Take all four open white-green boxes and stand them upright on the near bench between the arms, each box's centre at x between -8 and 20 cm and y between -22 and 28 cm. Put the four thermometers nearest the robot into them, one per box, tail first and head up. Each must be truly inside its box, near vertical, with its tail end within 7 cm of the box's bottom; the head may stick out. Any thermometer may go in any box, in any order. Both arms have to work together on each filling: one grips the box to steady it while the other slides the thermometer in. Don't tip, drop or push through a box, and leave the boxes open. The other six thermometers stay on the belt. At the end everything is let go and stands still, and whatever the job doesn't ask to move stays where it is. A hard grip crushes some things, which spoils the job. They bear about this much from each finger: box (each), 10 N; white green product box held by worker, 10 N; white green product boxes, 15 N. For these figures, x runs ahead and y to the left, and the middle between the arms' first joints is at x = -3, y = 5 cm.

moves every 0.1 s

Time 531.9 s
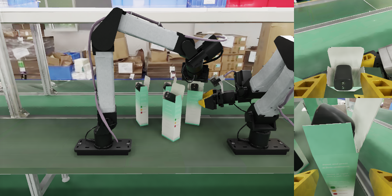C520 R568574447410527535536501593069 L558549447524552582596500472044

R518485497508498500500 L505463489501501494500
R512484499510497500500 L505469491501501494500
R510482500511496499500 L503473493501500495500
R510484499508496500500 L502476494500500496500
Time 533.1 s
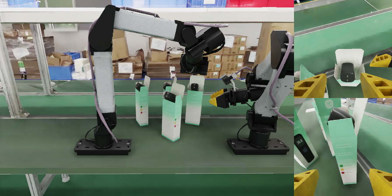C520 R577571442410528532536506593069 L555542444521553582596503474044

R502489506510497499500 L504484497500500495500
R501490505507498499500 L505485497501501495500
R501490505505499500500 L505486497501501496500
R501490505504499501500 L505486497501501496500
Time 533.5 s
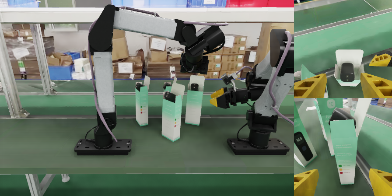C520 R577570442410528532534501594069 L555541443521553582597503474044

R501491505503500501500 L504487498501501496500
R501493504 L502492499
R500496502 L501496500
R501497502 L502498500
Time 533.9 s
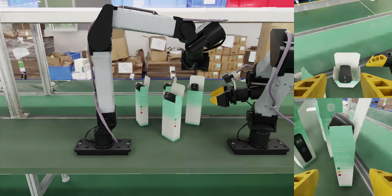C520 R577568443409527532533499594069 L556538443523552583596500474044

R500498501
hold
hold
hold
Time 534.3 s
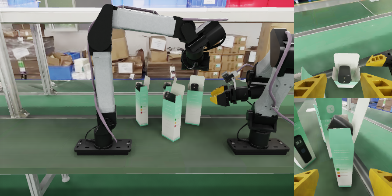C520 R577568443409526533534499594069 L556538443523551583596499473044

hold
hold
hold
hold
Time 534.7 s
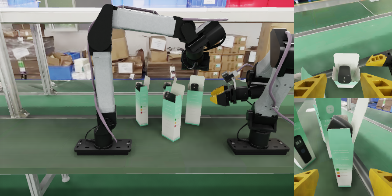C520 R577568443409526533534499594069 L556538443523551583596499473044

hold
hold
hold
hold
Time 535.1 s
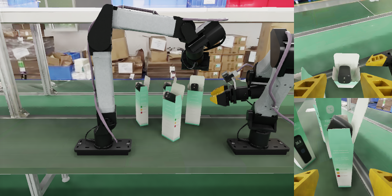C520 R577568443409526533534499594069 L556538443523551583596499473044

hold
hold
hold
hold
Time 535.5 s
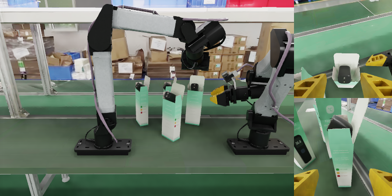C520 R577568443409526533534499594069 L556538443523551583596499473044

done
